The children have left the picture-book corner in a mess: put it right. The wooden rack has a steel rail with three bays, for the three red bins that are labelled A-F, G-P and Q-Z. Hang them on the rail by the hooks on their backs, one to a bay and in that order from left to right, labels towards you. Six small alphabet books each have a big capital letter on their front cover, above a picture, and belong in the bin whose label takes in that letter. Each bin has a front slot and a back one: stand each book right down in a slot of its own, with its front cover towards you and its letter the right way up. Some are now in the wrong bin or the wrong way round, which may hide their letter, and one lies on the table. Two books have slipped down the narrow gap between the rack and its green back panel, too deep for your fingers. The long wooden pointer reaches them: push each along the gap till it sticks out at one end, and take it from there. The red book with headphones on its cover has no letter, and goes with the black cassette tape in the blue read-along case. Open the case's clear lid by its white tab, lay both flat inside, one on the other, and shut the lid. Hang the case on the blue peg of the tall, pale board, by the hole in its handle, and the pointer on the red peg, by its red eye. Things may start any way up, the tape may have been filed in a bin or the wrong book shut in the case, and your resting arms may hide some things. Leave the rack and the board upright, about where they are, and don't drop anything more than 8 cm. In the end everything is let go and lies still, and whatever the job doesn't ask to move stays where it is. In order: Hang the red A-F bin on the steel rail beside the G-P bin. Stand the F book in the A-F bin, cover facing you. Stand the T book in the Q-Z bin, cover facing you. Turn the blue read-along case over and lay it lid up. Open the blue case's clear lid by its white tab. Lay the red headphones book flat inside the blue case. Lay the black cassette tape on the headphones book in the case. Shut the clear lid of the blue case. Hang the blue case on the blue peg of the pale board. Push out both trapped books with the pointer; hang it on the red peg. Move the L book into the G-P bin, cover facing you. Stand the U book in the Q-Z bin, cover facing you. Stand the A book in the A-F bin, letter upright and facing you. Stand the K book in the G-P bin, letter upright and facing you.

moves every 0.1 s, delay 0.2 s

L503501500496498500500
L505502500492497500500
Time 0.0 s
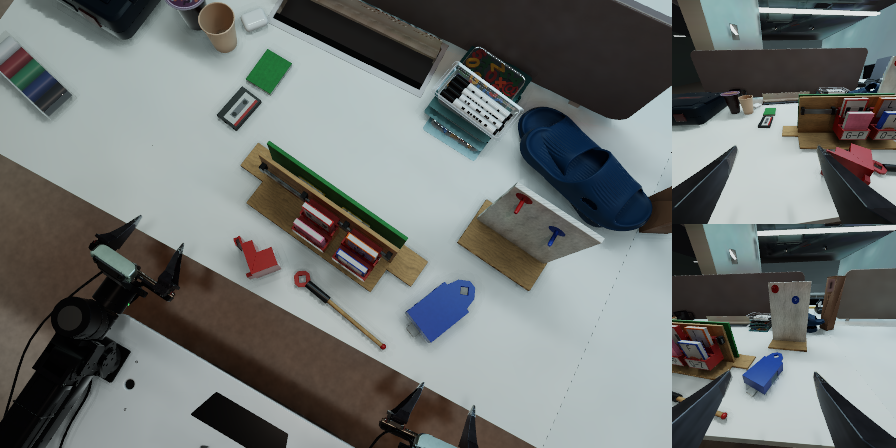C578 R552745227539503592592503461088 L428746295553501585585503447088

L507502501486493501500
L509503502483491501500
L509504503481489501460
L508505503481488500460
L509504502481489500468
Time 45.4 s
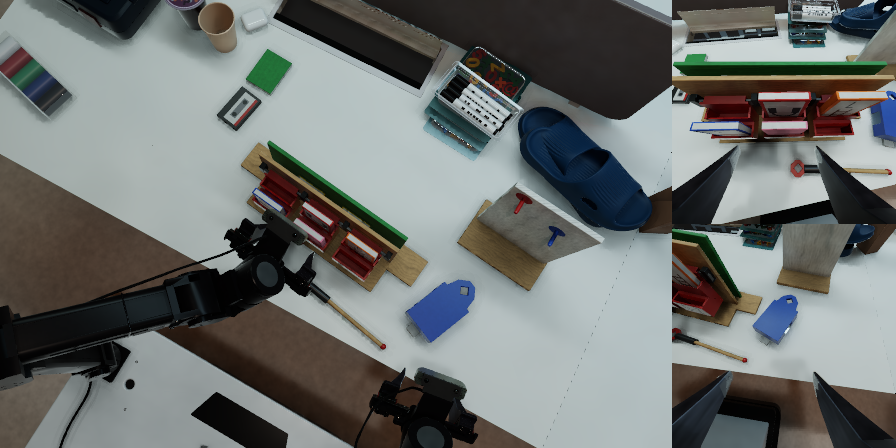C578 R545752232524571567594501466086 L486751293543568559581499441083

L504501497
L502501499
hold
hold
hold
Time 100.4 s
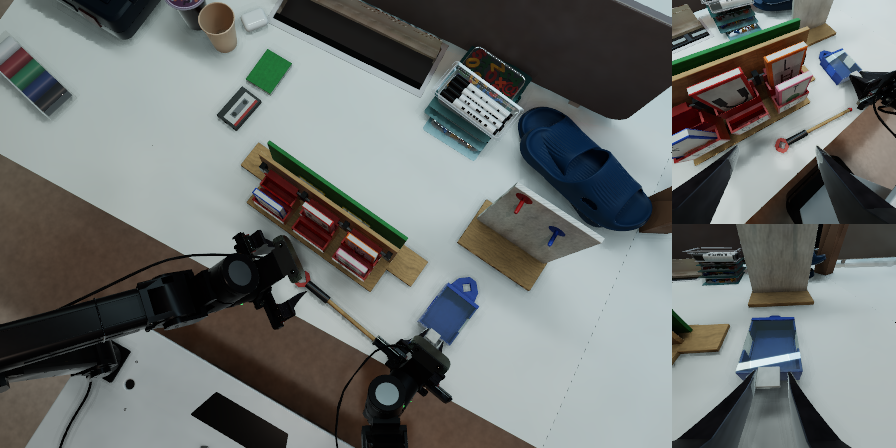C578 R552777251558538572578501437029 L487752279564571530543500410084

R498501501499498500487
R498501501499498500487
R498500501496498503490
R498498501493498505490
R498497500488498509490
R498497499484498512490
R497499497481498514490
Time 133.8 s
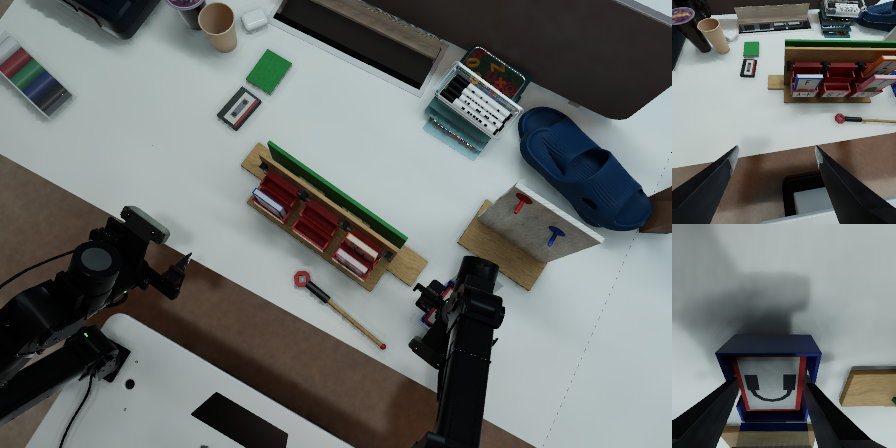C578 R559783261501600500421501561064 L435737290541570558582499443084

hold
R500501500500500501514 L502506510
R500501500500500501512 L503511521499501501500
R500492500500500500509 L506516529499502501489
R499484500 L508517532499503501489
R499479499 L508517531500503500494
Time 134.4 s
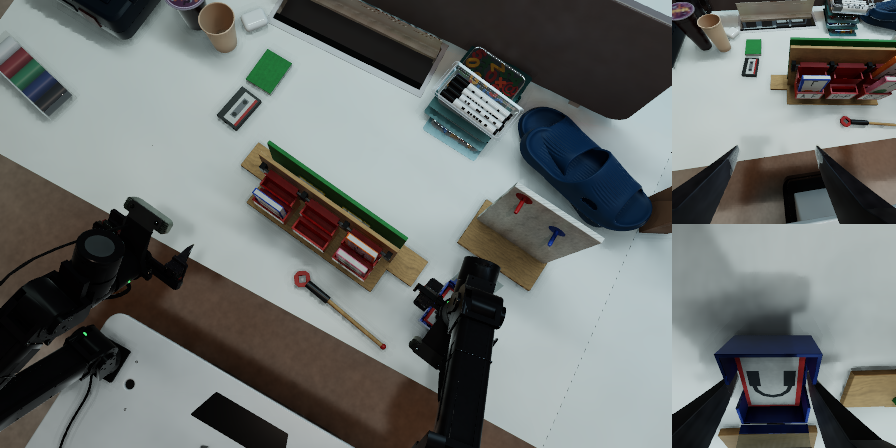C578 R559783261501600500421500561074 L435740295540572557582499443082

R499480499 L508517532500503500500
R499483499 L508517533
R499485499 L508517534500502501500
R499490500 L508515534
R499494500 L509514534501502500500
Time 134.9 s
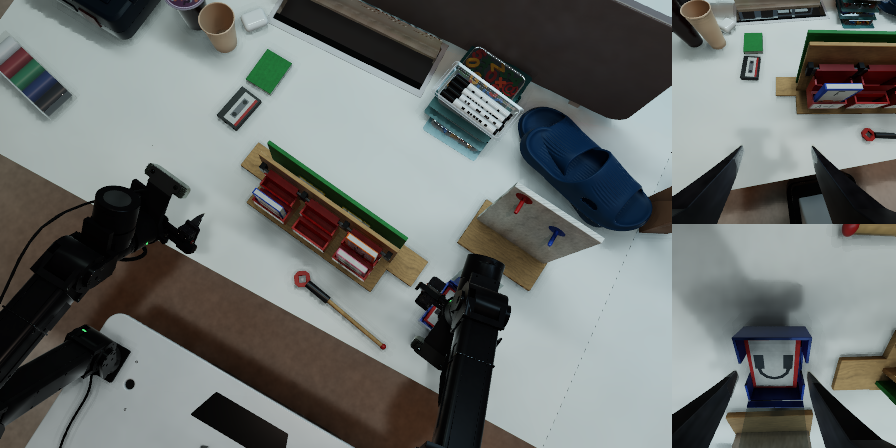C578 R559776261500600500421500561074 L438751312539575554582499442074

R499496500 L508515534501503500500
R499496500 L508515534
R499496500 L508515534500502500500
R499497500 L508515534
R500497500 L508516534500502500500
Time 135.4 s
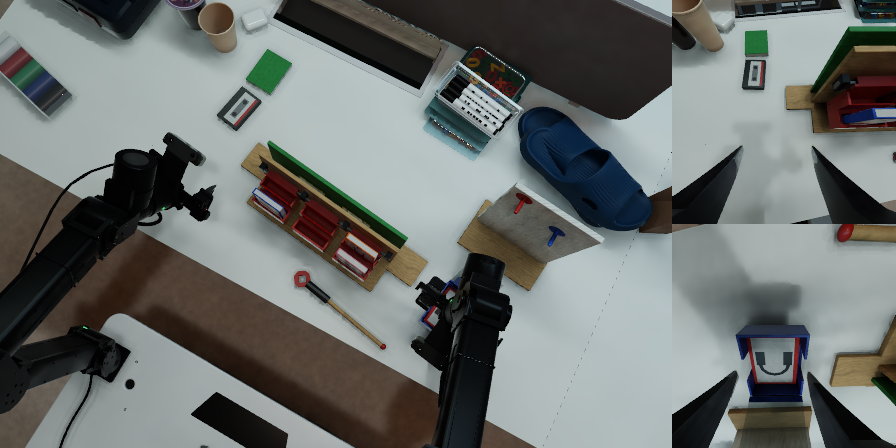C578 R559775260500600500421500561074 L441760327539576552581500441074

R500497500 L507516534
R500498500 L507515534
R500498500 L507515534
R500498501 L508515533
R500498501 L507514529
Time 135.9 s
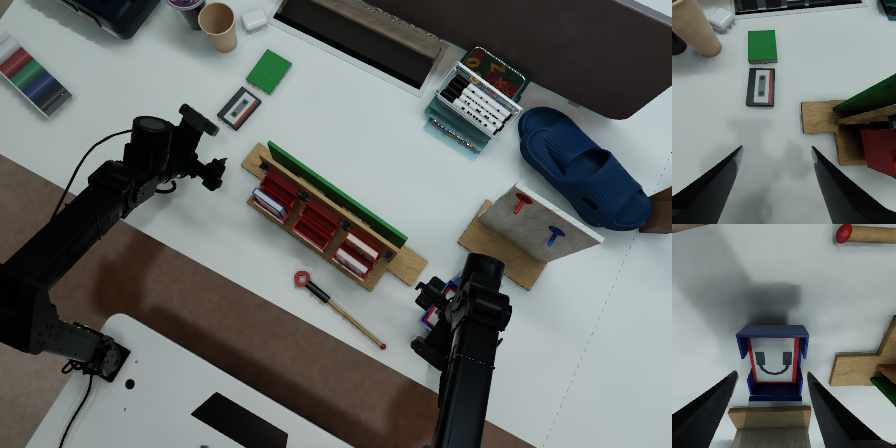C578 R559775261500600500421500561074 L443768342539577551580499440074

R500498501 L505509519
L504506516
R500498500 L504505515
L504506514
L503505511
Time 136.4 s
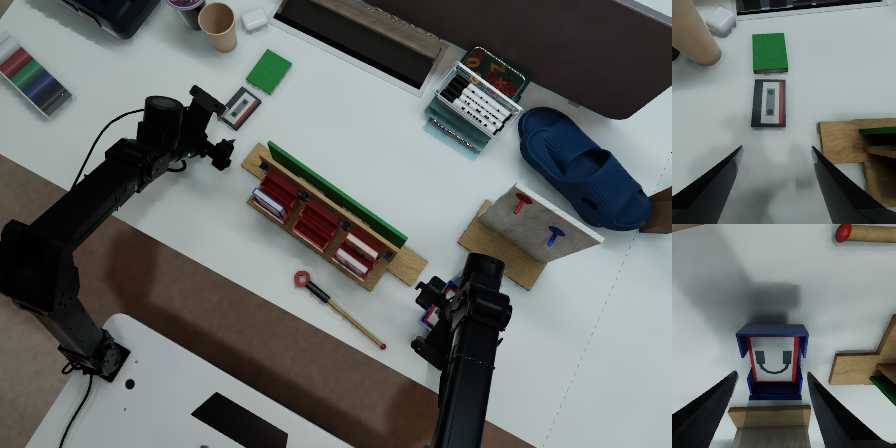C578 R559775261500600500421500561074 L445774353539577551580500440074

L503503509
L502501507
L502501506
L503502506
L503503507
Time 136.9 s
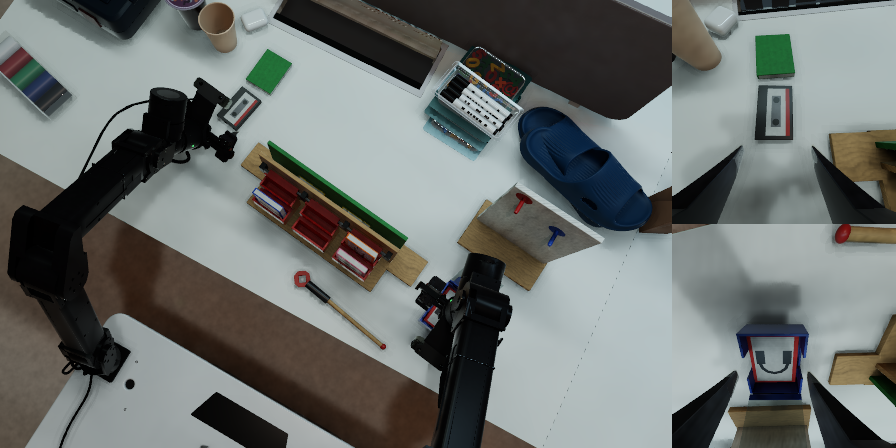C578 R559774261500600500421500561074 L446777358539577551580500440074

L502502506
L502500504
L501499502
L501498500
L501498500
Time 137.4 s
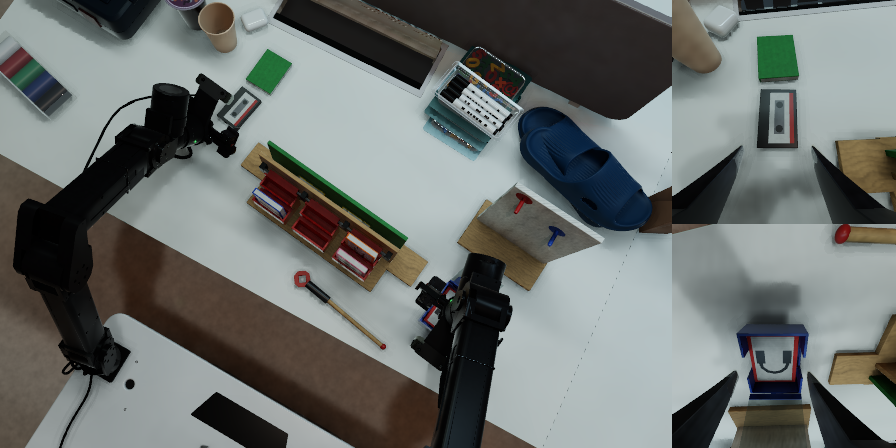C578 R559774261500600500421500561074 L446779360539577551580500440074

L501498500
L501498500
L502498500
L501498500
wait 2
L503505503
L505512507
L506514508
L506511507
L506506507
L505506506
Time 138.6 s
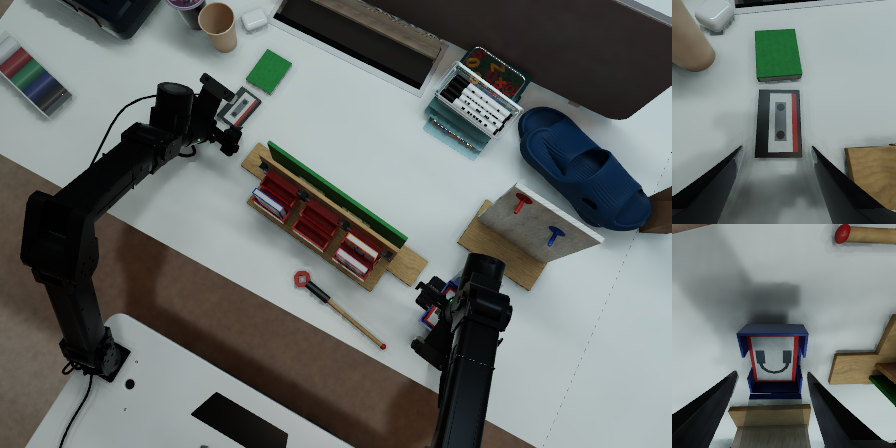C578 R559774261500600500421500561074 L447783363539577551580499440074

L503504503500500501466
L502501501500500501466
L501499500500500500479
L500500499500500500488
L500500499500500500488
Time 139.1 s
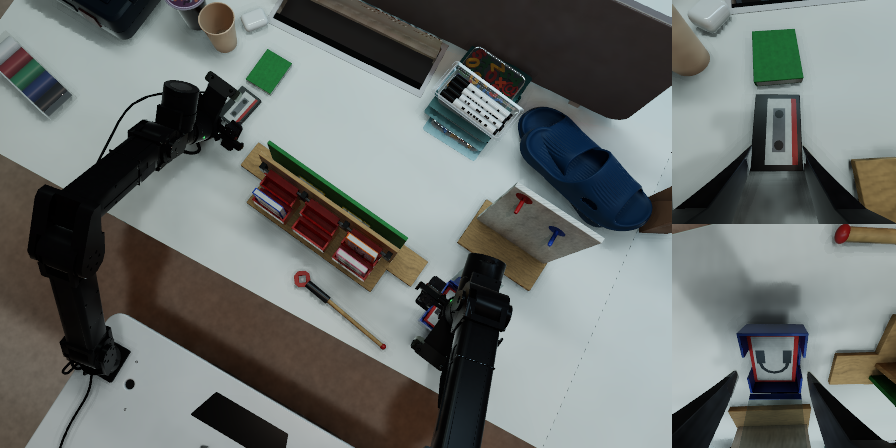C578 R559774261500600500421500561074 L449784365539576551580500439054

L500500499500500500488
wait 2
L500490499
L500481499
L500477499
L501477502
L500486501
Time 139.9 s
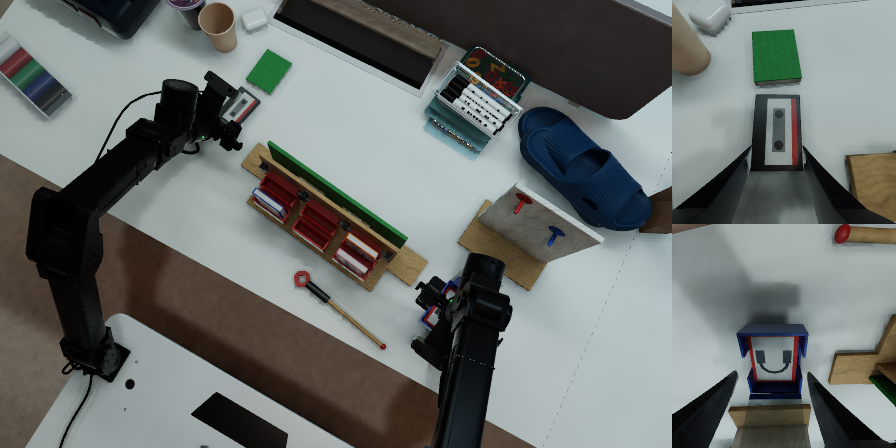C578 R559774261500600500421500561074 L448781364539577551580500439054

L500493500
L500495501
L501495501
L501495501
L501495502
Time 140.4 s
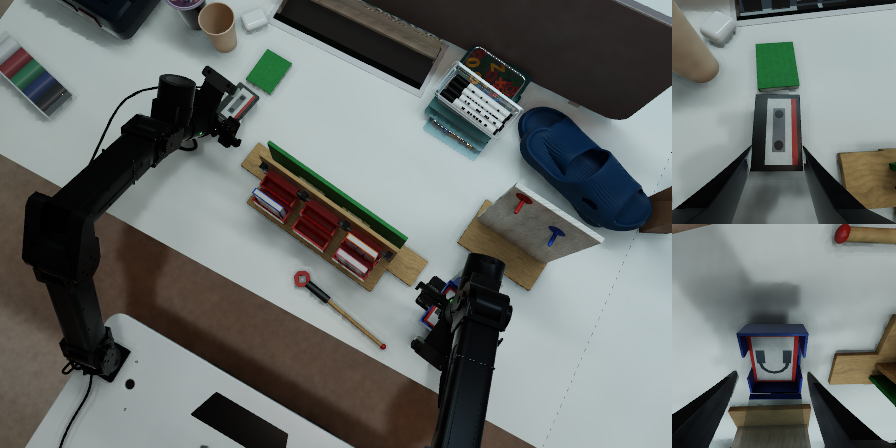C578 R559774261500600500421500561074 L448778364539577550580500439054

L501495502
L501495502
L501495502
L501495502
L501495501
L501495501
L501495501
L500496501
L501496501
L501496502
L500496501
L500496501
L500496501
L500496501
L500496501
L500496501
L500496501
L500496501
L500497501
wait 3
R498498501502504500500 L504493493497500497490
R496497501504508500500 L508486485495501493490
R494496502505512501500 L512476479493501490490
R493497503505513502500 L514472476492502488490
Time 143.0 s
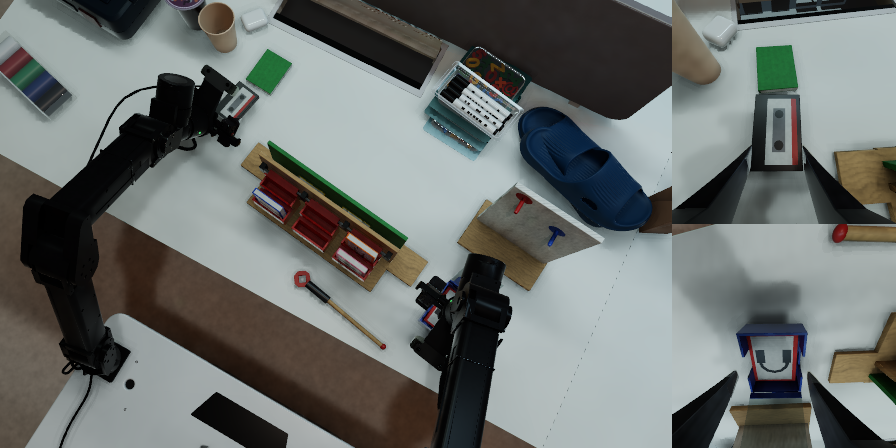C578 R559773261501600502423499564074 L449775363541577549579497439054

R493497503506513502500 L513472474490502489490
R495498503504509502500 L509483482493501492490
R495498503504509502500 L509482483493501492490
R493498503505511503500 L511478480492501491490
R492496504506513503500 L513471475491501489490
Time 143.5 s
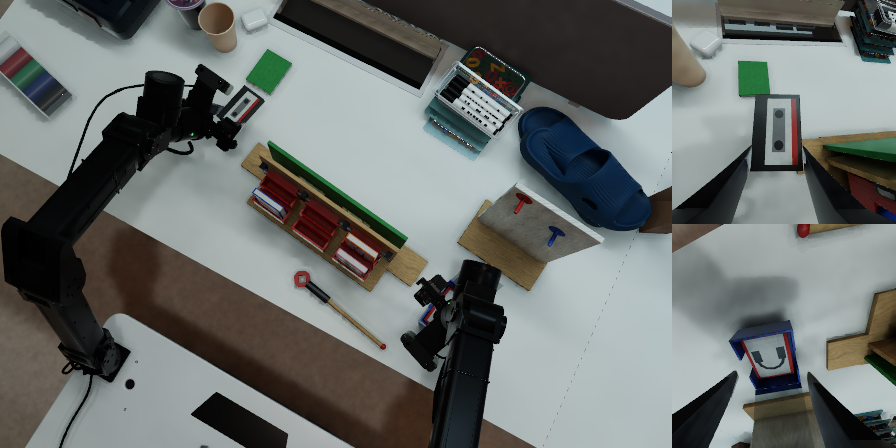C578 R557772261501600508434495575074 L453763355552574543577481439054

R494497504505509503500 L511479482494501492490
R494498504505509503500 L510481482493501492490
R493497503505511503500 L511479479491501491490
R492495504506513504500 L514471474490502488490
R494497504505509503500 L511480482493502491490
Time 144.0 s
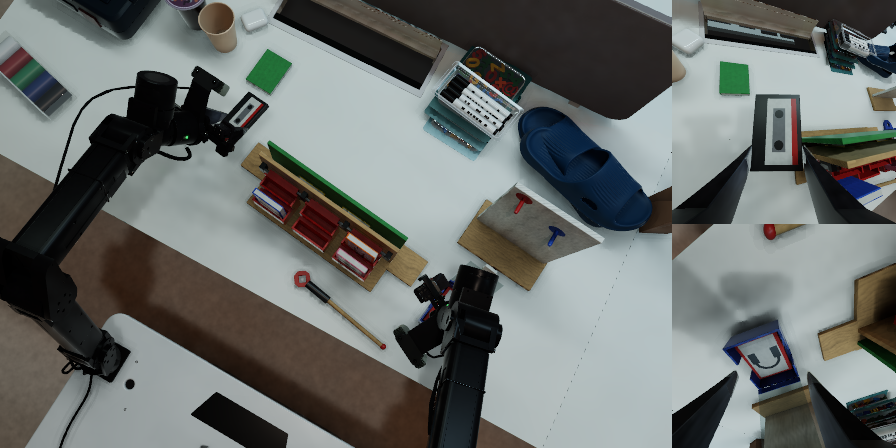C578 R554770261501599515449488585074 L458751346562570534573464441054

R494498504505509504500 L511483481492501491490
R493498504506511504500 L512481477491501490490
R491496505507513505500 L516474472490502488490
R491494506507514506500 L517475470489503487490
R491494506507514507500 L517479469488502487490
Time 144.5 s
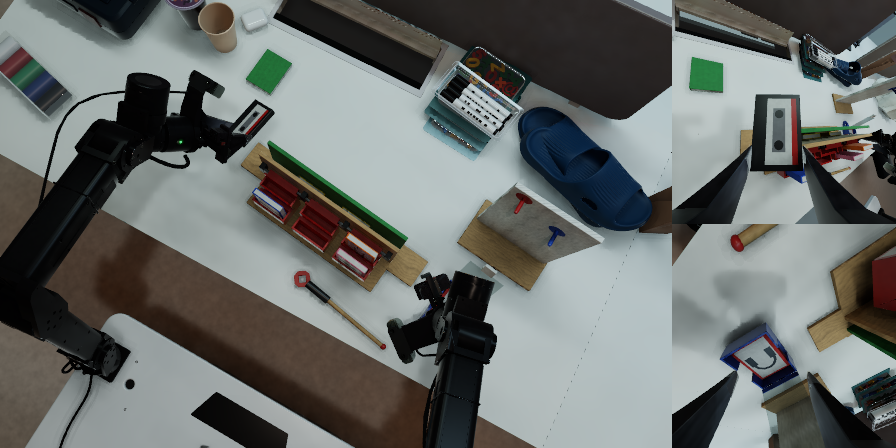C578 R552768262500598521463481591074 L463740338572563528566450444054

R492495505506513506500 L515482472489502487490
R491495505507513507500 L516482472489502486490
R490495506508515507500 L517482470489502485490
R491495506507512507500 L516485474490502487490
R491494506507513508500 L517487474490502486490
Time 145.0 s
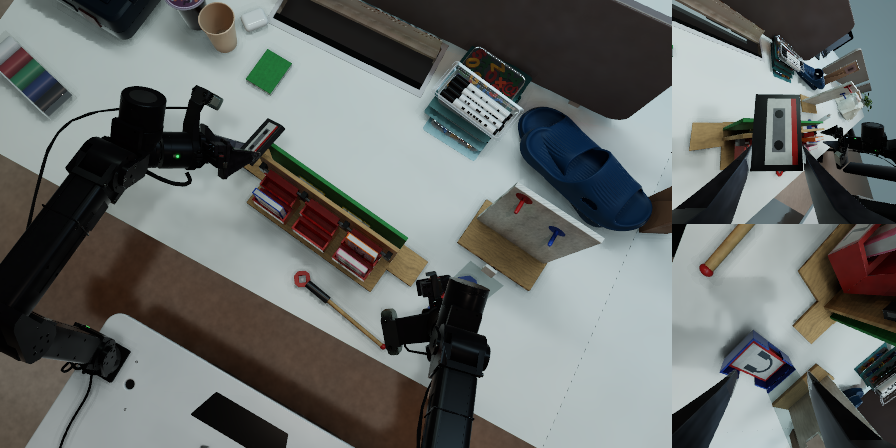C578 R549765263499595531487469594074 L470729324585550517552429453054

R490494506507515509500 L518489471489502485490
R491495506506512507500 L515491476491502488490
R491495506507512508500 L516492475491502487490
R490494506508514510500 L517495471489502485490
R491494506506511509500 L514496476491503488490
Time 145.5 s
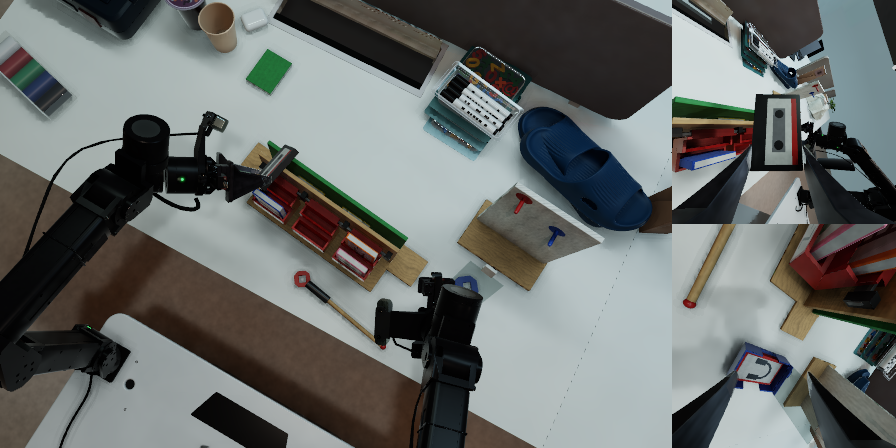C578 R546762264497592539509461592074 L477724312593534511536415462054

R491494507507511509500 L515497477491502486490
R490494506507513511500 L517502473490501485490
R491494506506510509500 L514502478491501488490
R491493507506510510500 L513501481492501487490
R490493506507512511500 L515504476491500485490
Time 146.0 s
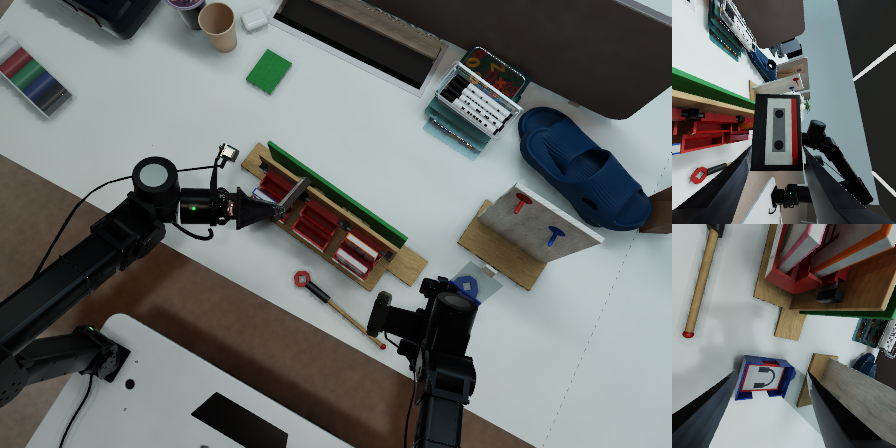C578 R542760265495588547531456585074 L484726299599516503517404476054

R491494506506510510500 L513506478492501488490
R490493506507510510500 L513506480492501487490
R489493506507512512500 L514510478490500485490
R491493506506509510500 L512510480491500488490
R491492507507510512500 L510503483493500488490
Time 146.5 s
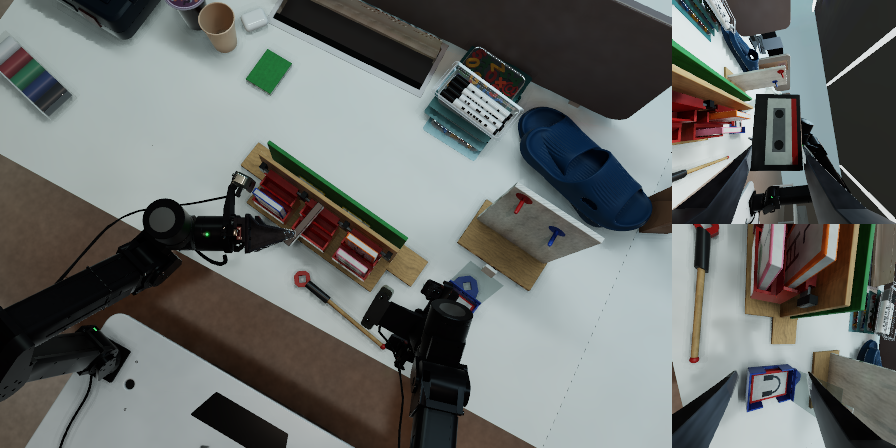C578 R539757266492583555551456574074 L490730287600497500497401489054

R489492507507512514500 L510501483493499487490
R486490508508514517500 L509503484493500490490
R486489508508514518500 L505498489495499492490
R487489508508513519500 L502497497497499495490
R487488508508513519500
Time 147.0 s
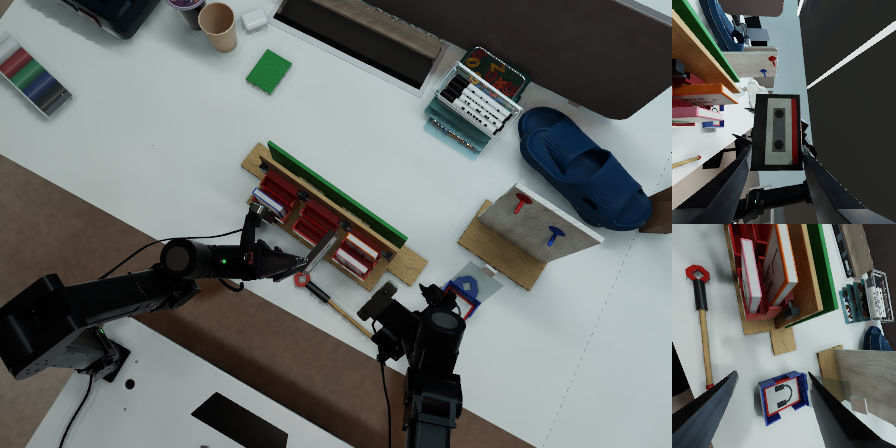C578 R535754267489577563572463558074 L495731279598482500482402498054

R487488508508513519500 L500502501
R486487507507512519500 L500502501
R487488507507511520500 L500502501
R486488507507511521500 L500502501
R486488508507510521500 L500502501
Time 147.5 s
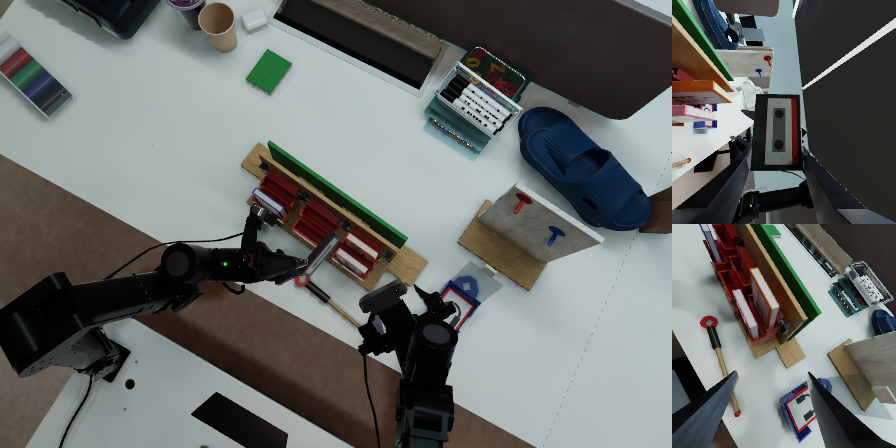C578 R529750268483567572590481539074 L495731279598481500481402499054

R486486508506510521500 L500502501
R487486507506509521500 L500502501
R487486507506508522500 L500502501
R487487507506507522500 L500502501
R487486507505507522500 L500502501
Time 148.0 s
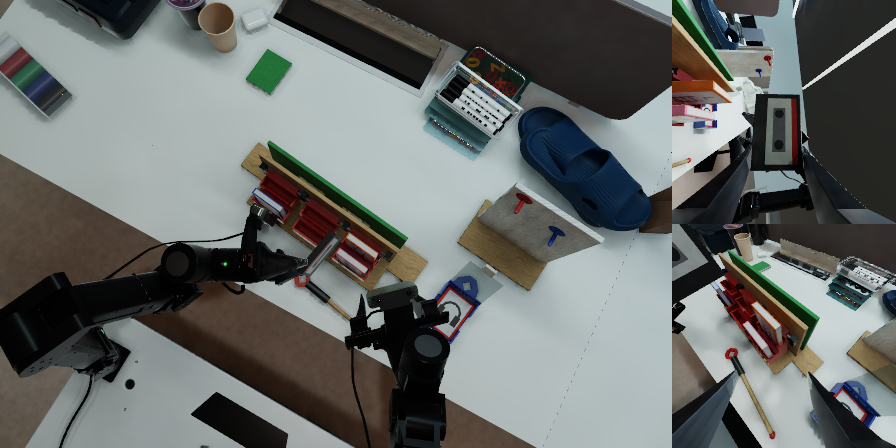C578 R524746270477557579597508522074 L495731279598481500481402499054

R486486506505507522500 L500502501
R486486506505506523500 L500503501
R487486506504505523500 L500502500
R487485506504504523500
R487485506504504523500
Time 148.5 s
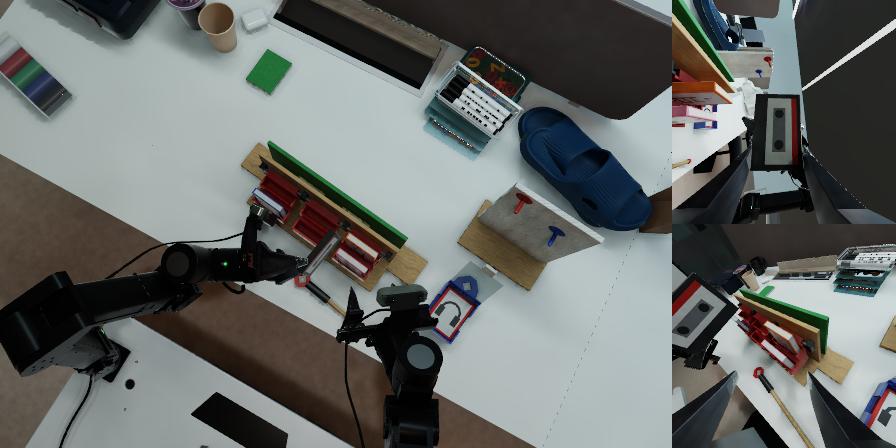C578 R519742271471547584592536512074 L495731279598480501480402500054

R486485505504503523500
R487484505503503523500
R487484505503502523500
R487485505502501523500
R487486505502500523500
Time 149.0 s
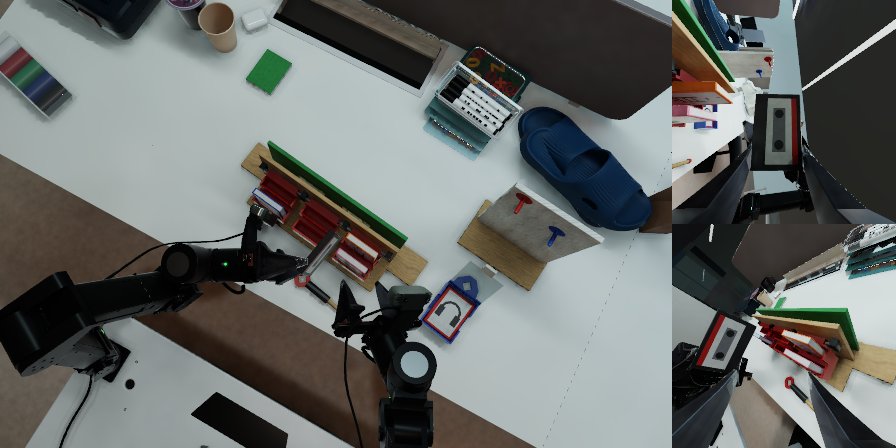C578 R514738273464534587575566506074 L495731279598480501480402500054

R487487504501500523500
R487487504501500523500
R491490503501499515500
R492491503501498513500
R492491502501498513500
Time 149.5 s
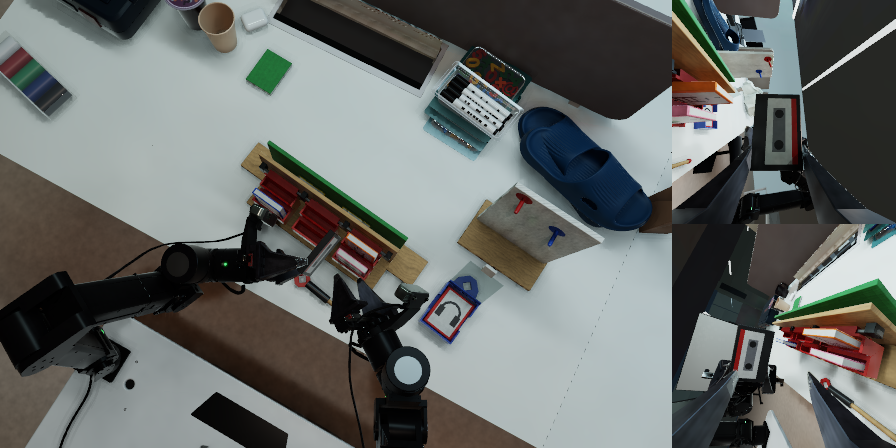C578 R509733274456521588547588502074 L495731279598480501480402500054

R491490502501498514500
R494493502502498509500
R494493502502498509500
R494493502501498511500
R494493501501498509500
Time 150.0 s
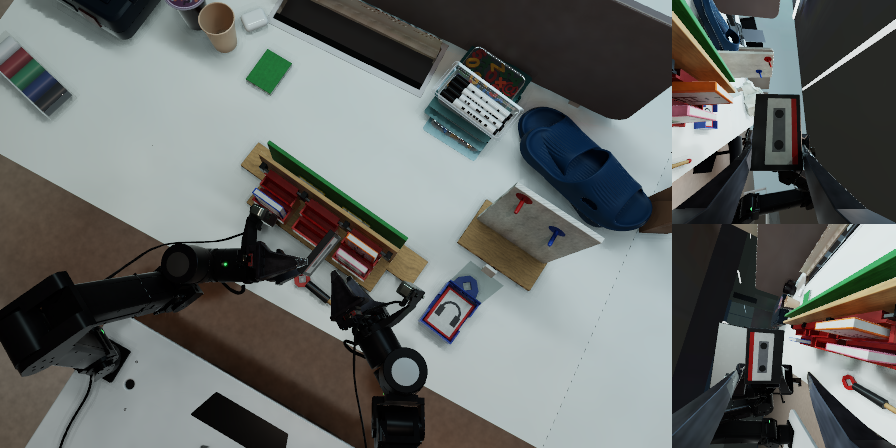C578 R507731275453515587532595501074 L495731279598480501480402500054

R495494501502498507500
R495495501502498506500
R496496501502498504500
R497496500
R498497500
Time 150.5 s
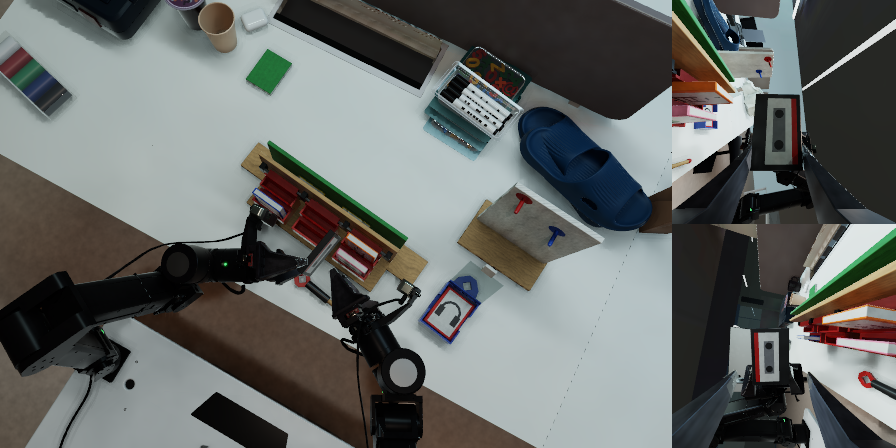C578 R505730275450511586521598500074 L495731279598480501480402500054

R499497500
R498497500
R498497500
R499497501
R499497501
R499497500
R499497500
R499497501
R499497501
R499497500
R499496500
R499497500
R499497500
R499496500
R499497500
R499497500
R499496500
R499496501
R499497501
R499496500
R499496500
R499497500
R494497509502500500500
R489498518501501500500
R487497523
R489496522503502500500
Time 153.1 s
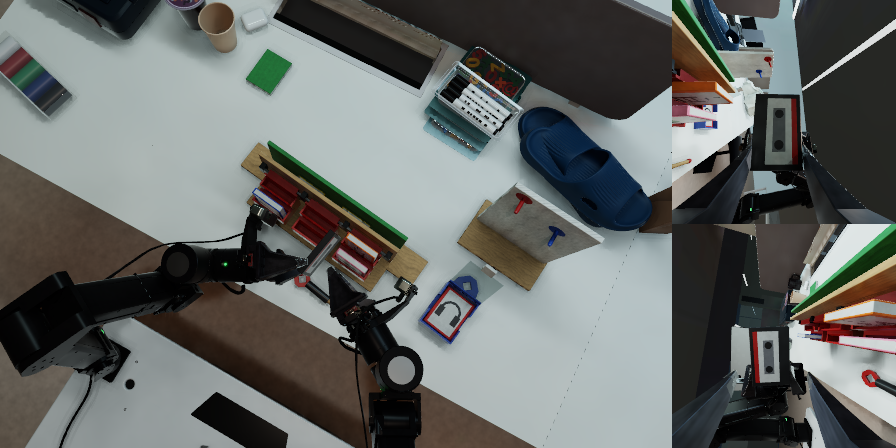C578 R503730277450511586520598499074 L495731279598480501480402500054

R492496517504501500500
R494495513504501499500
R498493508504501499466
R499494504504500500466
R500496503503500500478
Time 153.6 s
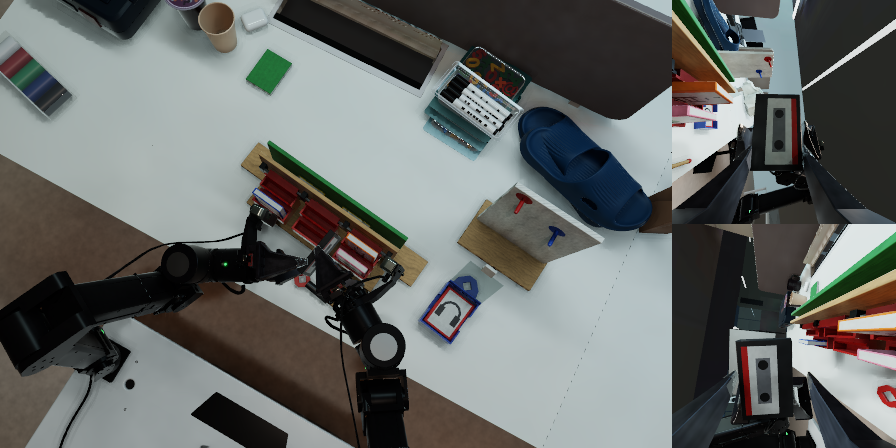C578 R498731284451511587520598499062 L495731279598480501480402500054

R501497502502500500488
R501497502502500500487
R501497502502500500487
R501497502 L500498500500500500520
R501497502 L499498500500500500520
R501497502 L492501500500500500514
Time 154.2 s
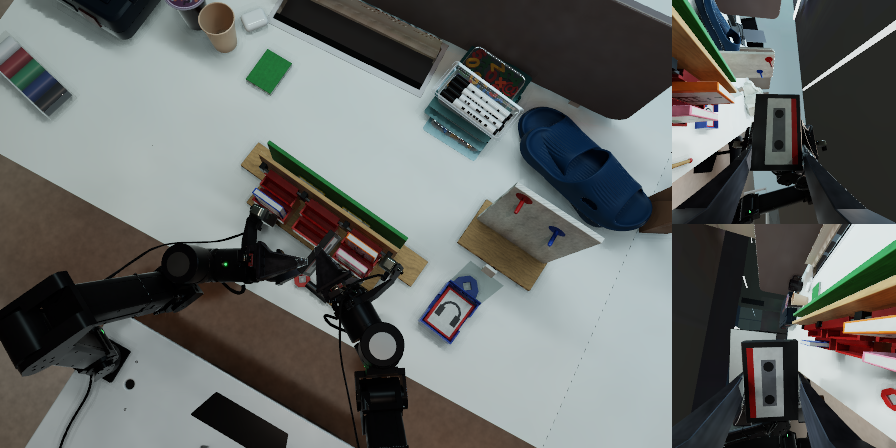C578 R498730284451511587520598499054 L495732279598481501481402500058

R500495501 L485505500
R506498498500500496490 L479507500
R512501496497500493490 L478506499
R521503492492500489490 L483505499
R527504489489500486490 L488504499
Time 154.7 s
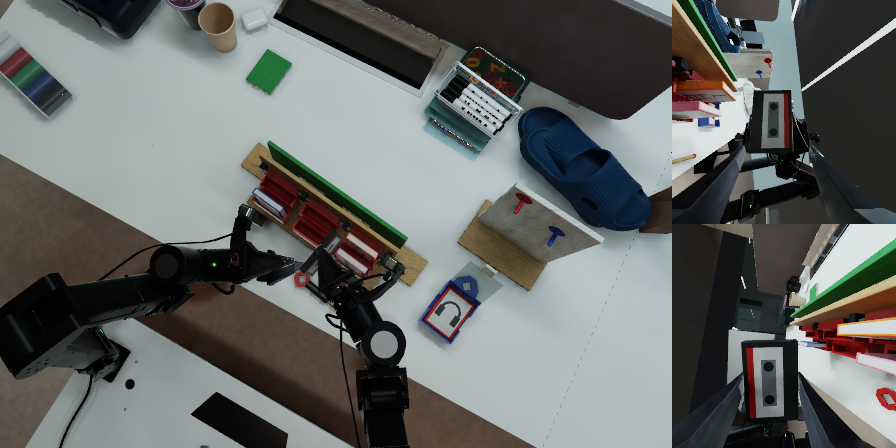C578 R501731284453515587523597496054 L488732279598480502480402499072

R531507486486500484490 L494504499
R532511485485499484490 L498504498
R532514484485499484490 L499503499
R532515484485499484490 L500504499
R532516484485499484490 L500504499
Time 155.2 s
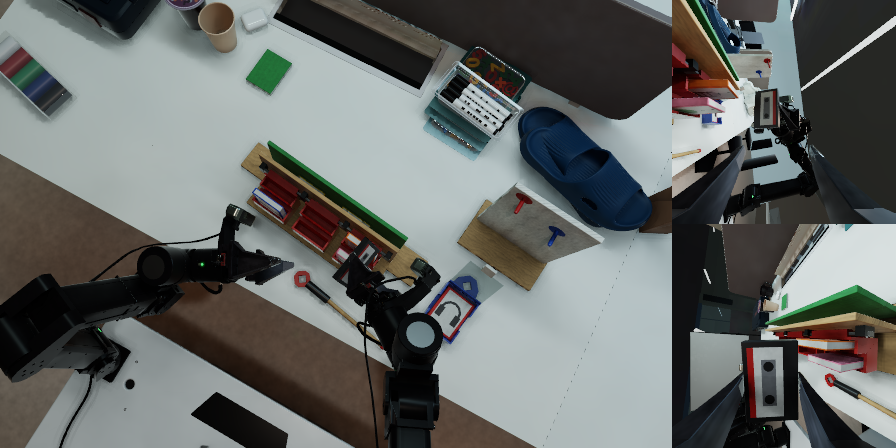C578 R517734280461542582544587476054 L485732279598479502479402499072

R533518485485499484490 L500503499
R520515490490499489490 L500504499
R520516490490499489490 L500504499
R524517490489499488490 L500504499
R522515491491500490490 L500504499
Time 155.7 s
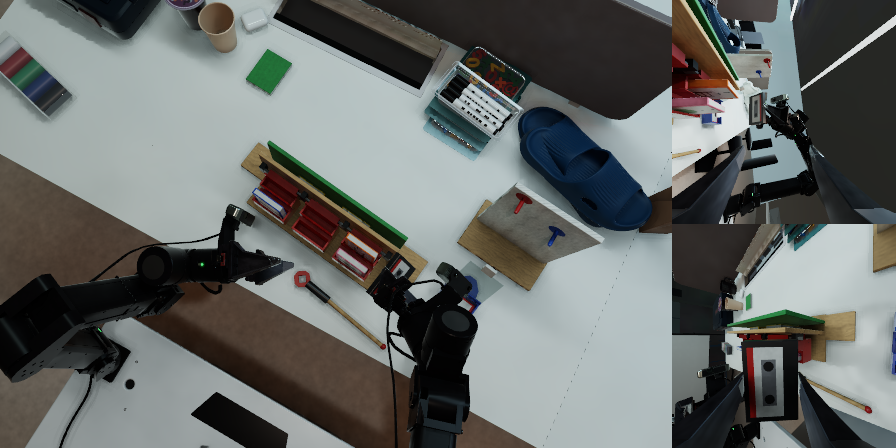C578 R529740274472564571559570461054 L485732279598479502479402499072

R521518490491500490490 L500504500
R523520490490499488490 L500503500
R521517492491500490490 L500503500
R521520491490500490490 L500503500
R523523491490499489490 L500503500
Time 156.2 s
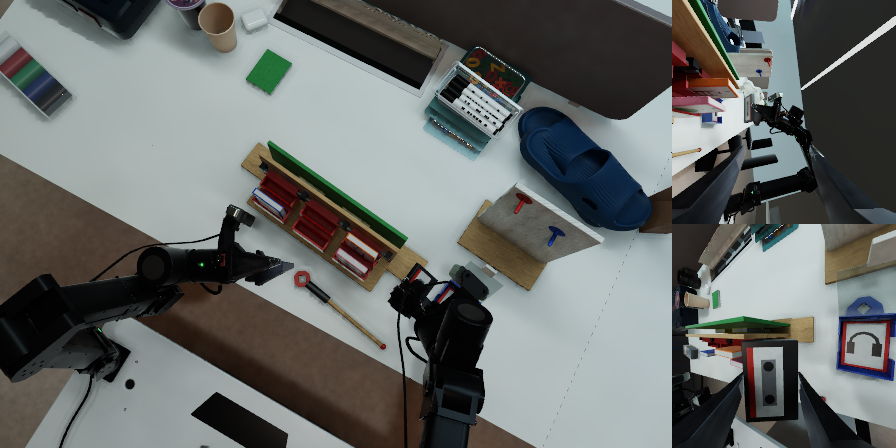C578 R540747270484577562568554451054 L485733279598479501479402499072

R521521492491500490490 L500503501
R521522492490500489490 L500502500
R521525492489500488490
R520523492490500490490
R518523492491500491490
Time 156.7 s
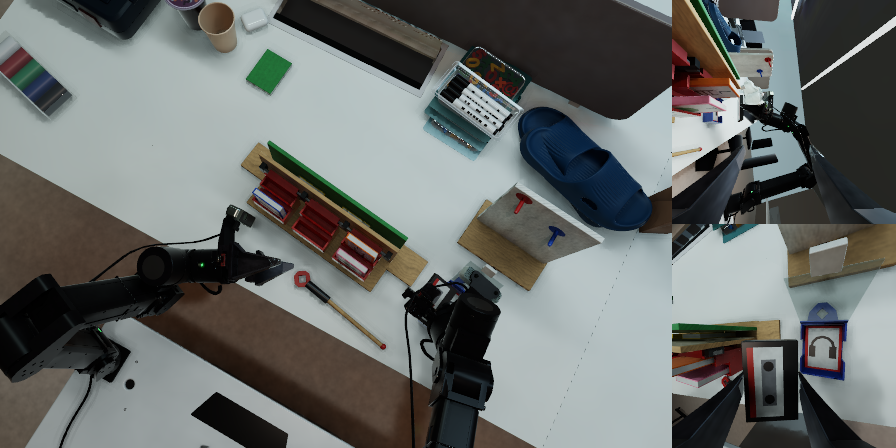C578 R550758266499588548575532443054 L485733279598480501480402500072

R516522493492500491490
R515522494492500491490
R512517495493500493490
R509514497495500494490
R507513497495500495490
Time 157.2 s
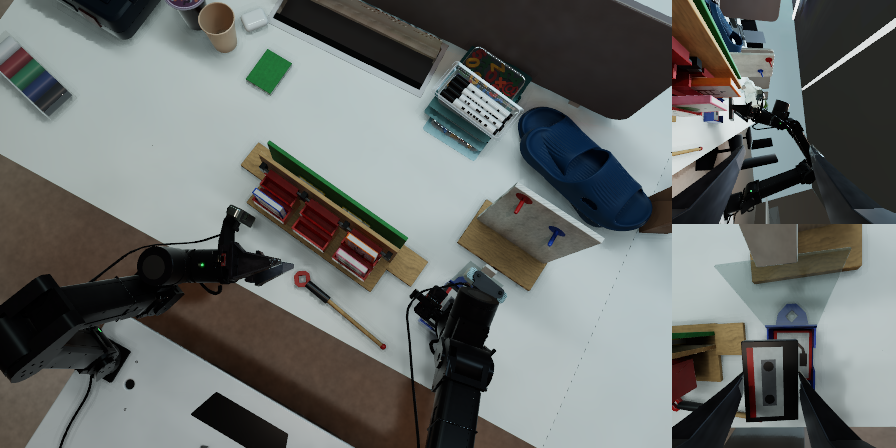C578 R557768264511593536578515439054 L485733279598480501480402500072

R505512498496500495490
R504510497496499496490
R504509498497499496490
R503508498497500497490
R502508498496500496490
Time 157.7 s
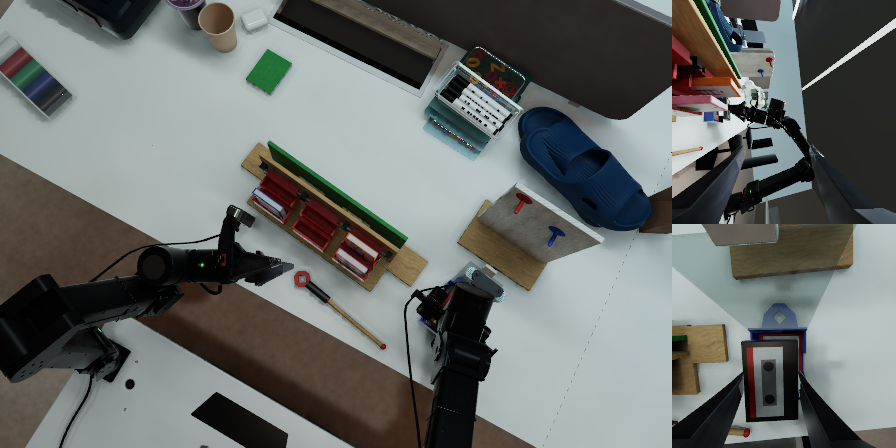C578 R560772263516593532578507438054 L485733279598480501480402500072

R502509498496500496490
R502506498497500497490
R502503499
hold
hold
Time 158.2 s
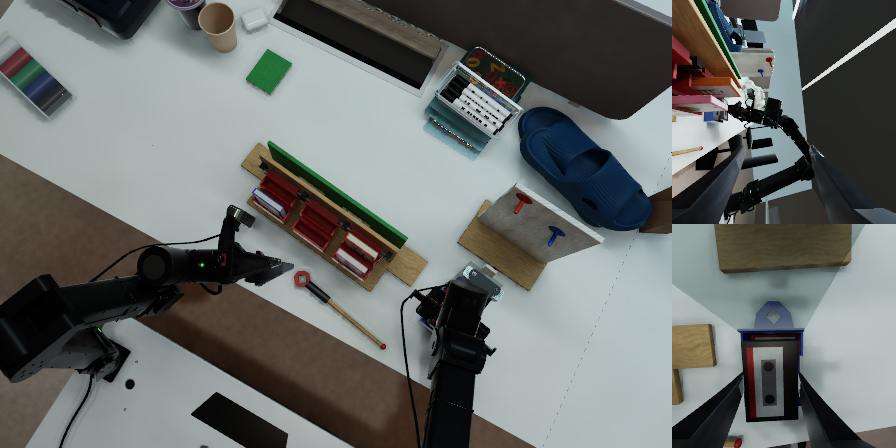C578 R561774262521594528579501438054 L485733279598480501480402500072

hold
hold
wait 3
R500503501499499498490
R500506502499499497490
R500508502
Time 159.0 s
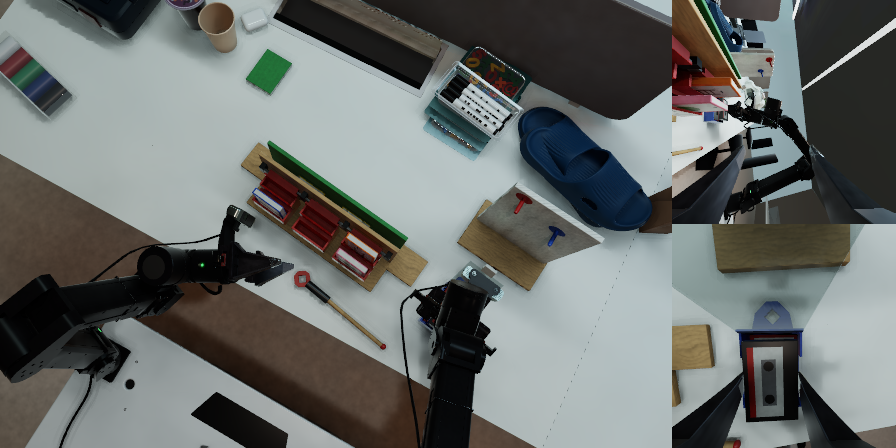C578 R561775262522594527579500438054 L485733279598480501480402500072

R501508501
R501508500
R500509499
R500509499
R500507499
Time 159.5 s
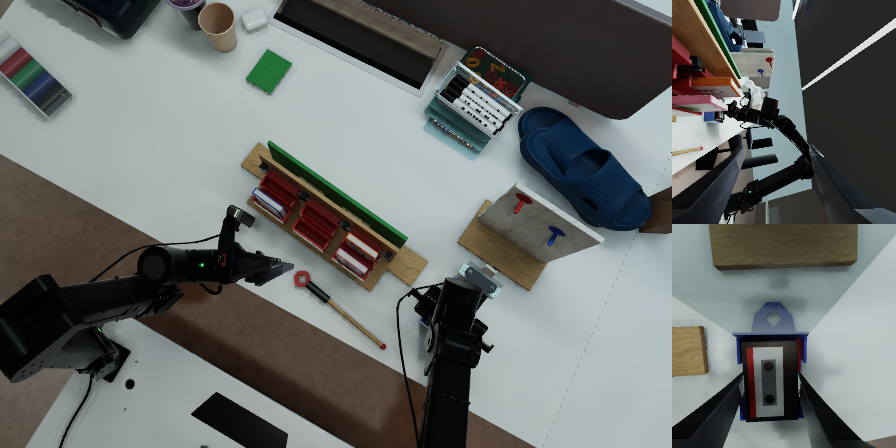C578 R561778263523593527579498439054 L485733279598480501480402500072

R500504499
R500502499
hold
hold
R500501499500500500514
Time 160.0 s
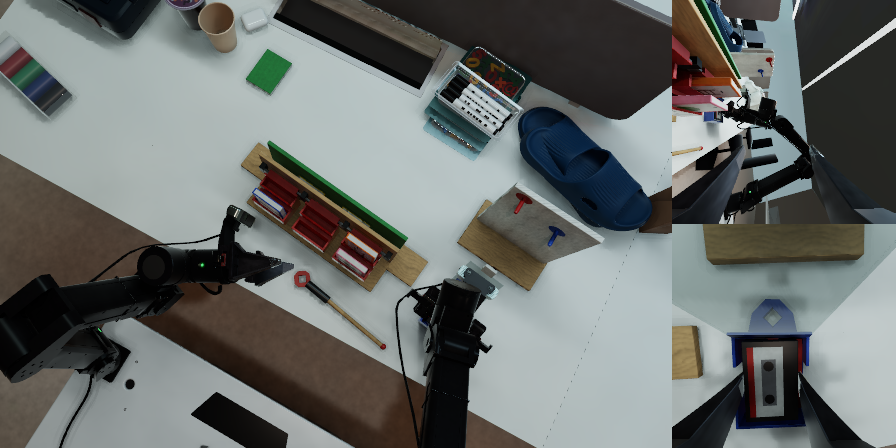C578 R561780263523593527579498439054 L485733279598480501480402500072

R500501499500500500511
R500500500500500500508
hold
hold
hold
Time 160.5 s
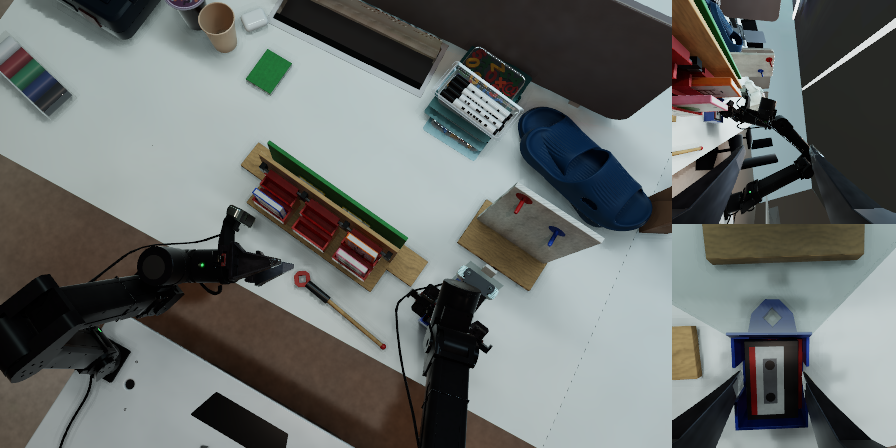C578 R561780263523593527579498439064 L485733279598480501480402500072

R497490496
R494479494
R494471493
R495471495
R505467504500501500482
R514461515501501500482
R522458525502500500489
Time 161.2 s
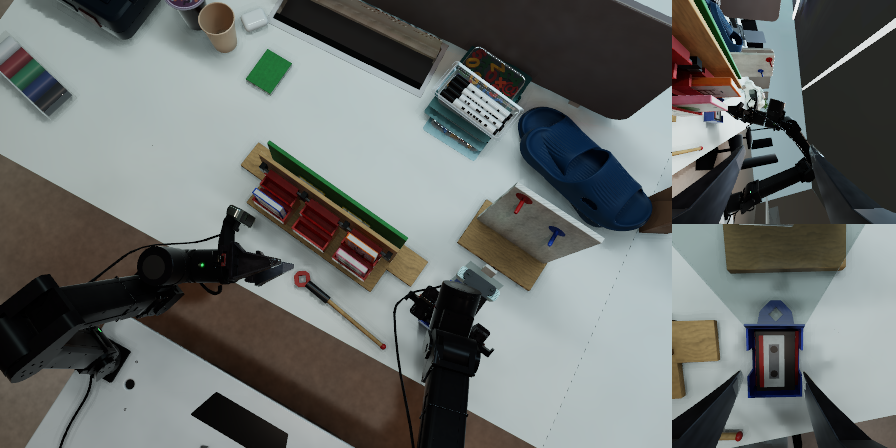C578 R559769263524593528580498439057 L485733279598480501480402500072

R524462527
R521468524
R517473520499499502500
R511482512
R506488508
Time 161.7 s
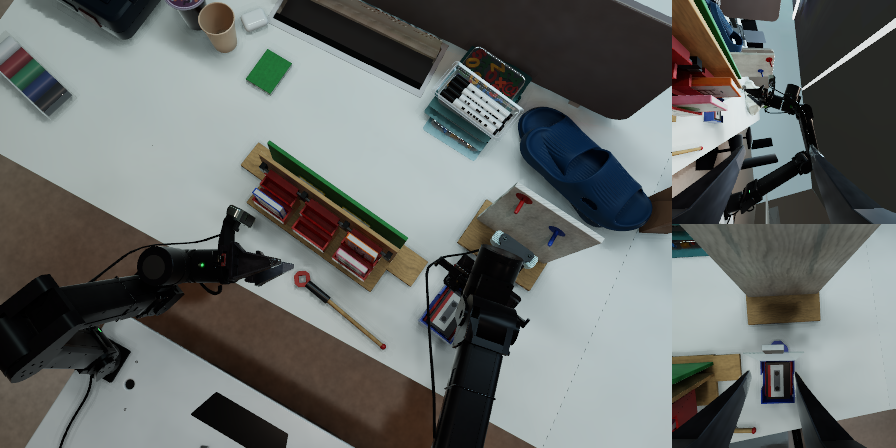C578 R571750277525592531579499438046 L485733279598480501480402500072

R501495503
hold
R498500499
hold
hold
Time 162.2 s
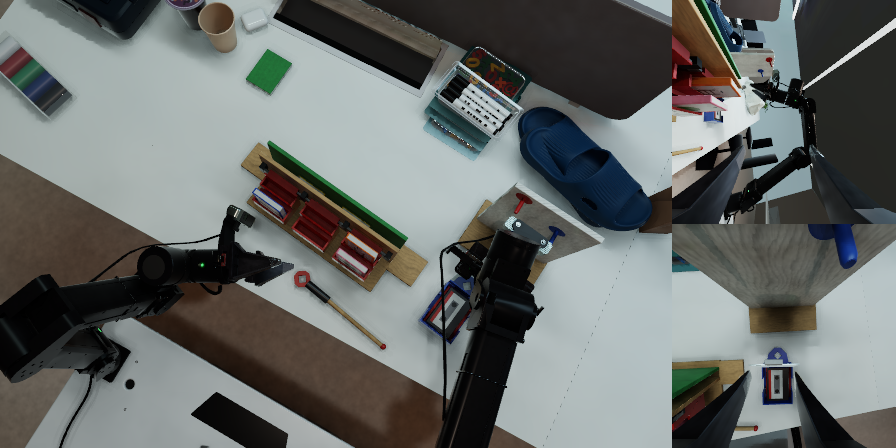C578 R573747279525592530579499439046 L485733279598480501480402500072

R500508501502499501500
R502517503503499500500
R504516505
R504509508503500499500
R503506507
R503508504
